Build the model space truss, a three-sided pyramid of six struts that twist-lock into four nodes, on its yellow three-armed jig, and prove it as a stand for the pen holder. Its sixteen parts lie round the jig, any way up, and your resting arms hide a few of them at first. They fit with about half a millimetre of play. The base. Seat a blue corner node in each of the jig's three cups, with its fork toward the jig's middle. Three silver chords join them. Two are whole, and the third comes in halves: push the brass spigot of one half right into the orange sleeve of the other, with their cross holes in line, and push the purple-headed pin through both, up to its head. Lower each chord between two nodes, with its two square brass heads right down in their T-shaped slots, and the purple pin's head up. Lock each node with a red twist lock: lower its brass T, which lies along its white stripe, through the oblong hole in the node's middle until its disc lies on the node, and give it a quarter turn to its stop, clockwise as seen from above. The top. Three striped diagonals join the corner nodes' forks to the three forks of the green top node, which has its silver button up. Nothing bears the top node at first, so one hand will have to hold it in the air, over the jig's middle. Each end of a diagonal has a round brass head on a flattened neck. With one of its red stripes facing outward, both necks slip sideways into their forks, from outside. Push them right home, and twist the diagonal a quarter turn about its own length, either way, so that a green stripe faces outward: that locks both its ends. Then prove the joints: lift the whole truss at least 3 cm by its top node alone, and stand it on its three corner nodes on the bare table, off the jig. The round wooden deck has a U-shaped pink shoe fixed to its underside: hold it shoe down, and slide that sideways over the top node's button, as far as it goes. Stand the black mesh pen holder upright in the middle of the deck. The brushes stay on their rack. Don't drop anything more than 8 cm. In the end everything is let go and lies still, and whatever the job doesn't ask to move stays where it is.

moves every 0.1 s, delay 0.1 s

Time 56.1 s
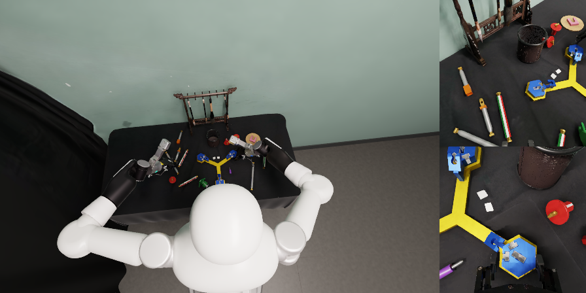C564 R523807384445580525541500591056e603726307 L431783365535580548583497444029e377704265

R515475494502503501500 L498502511496495503500
R520477488502505502500 L496507511494494504500
R525478487502506503500 L497507511494494504500
R525479486502507503500 L498510511494494504500
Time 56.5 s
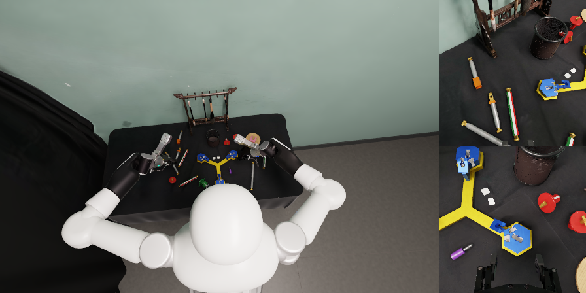C564 R529799380445578529546500589056e611723301 L429785369528585545587497451029e379703272

R526481484502508503500 L497515511494494504500
R526482483502507503500 L498517511494494504500
R527482482502507503500 L497520510493494504500
R527481483502508503500 L497523510493494504500
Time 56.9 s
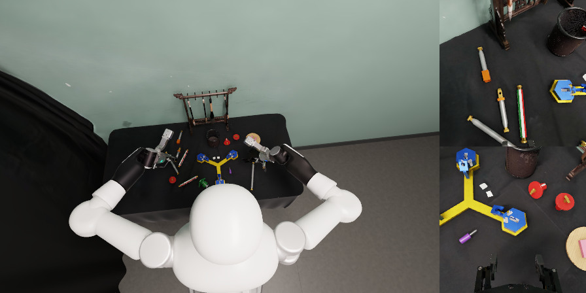C564 R540792374445575537556500583056e621719289 L427791373519590539592497461029e383704281

R525483485502507502500 L497522509494494503500
R516489490501504501500 L499515505496497502500
R513491492501504501500 L499513504497498502500
R512490492501504502500 L499514504497497502500
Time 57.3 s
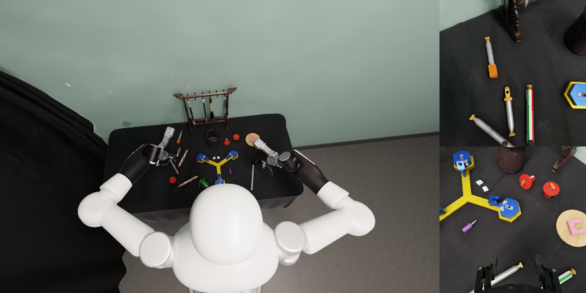C564 R548787369446573543562500578056e627716279 L426797377514593534594498467029e388706288

R513491492501503502500 L499514503496497502500
R510492494501503501500 L499511502497498502500
R507493495 L499509502498498502500
R506494496501502501500 L499508501498498501500
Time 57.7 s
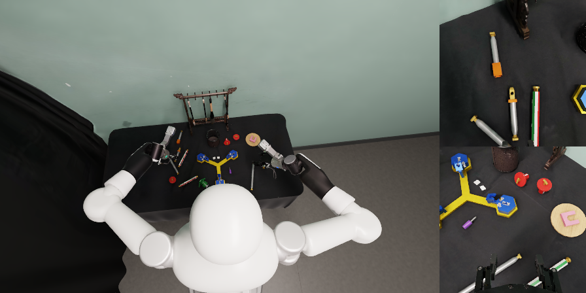C564 R552784367447571546565500576056e630714273 L425801378510594531596499471029e391708292

R506495496 L500508501498499501500
R505495496500502500500 L500507501
R504495497 L500507500498499501500
R504495498501501501500 L499507500498499501500
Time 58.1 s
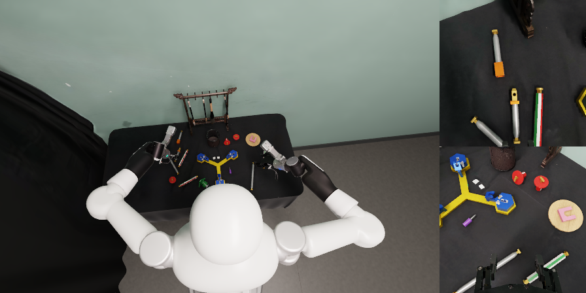C564 R555783365448571547567500574056e631713271 L425803379509595530596499473029e392708293

R503496499 L500505499
R501498499 L500503498
R499499499 L500503498e502497503
R499499499 L500503498
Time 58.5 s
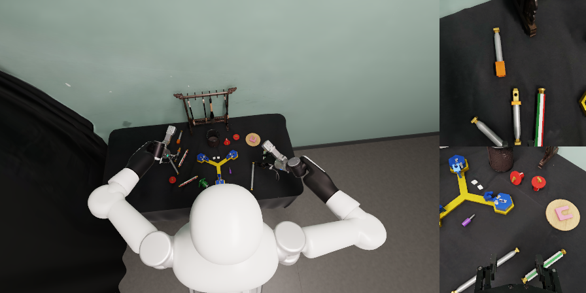C564 R555782365448571548568500574056e631712269 L425804379509595529596499473029e393708294

R499499499
hold
hold
hold
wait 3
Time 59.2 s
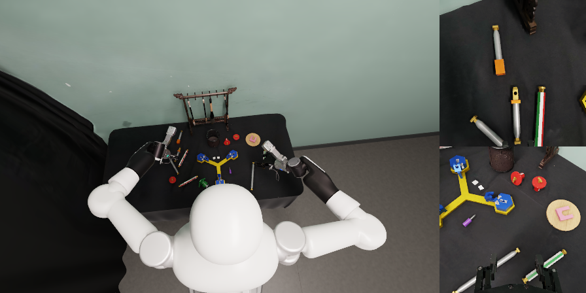C564 R555782365448570548567500574056e631712269 L425805379508595528596500473029e393708295

hold
L502510503
L503518505
L502521503499499501500
L501517503
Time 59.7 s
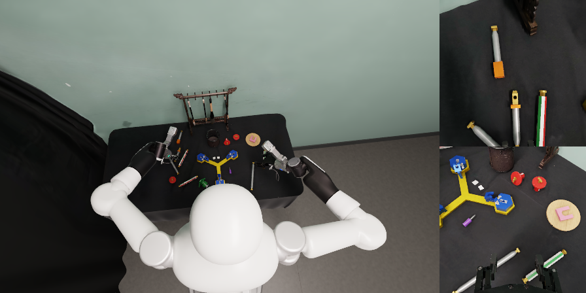C564 R555782365448570548567500574056e631712269 L425809381508595529596500474029e395710297

L501514502
L500510501
L500508501
L500508501
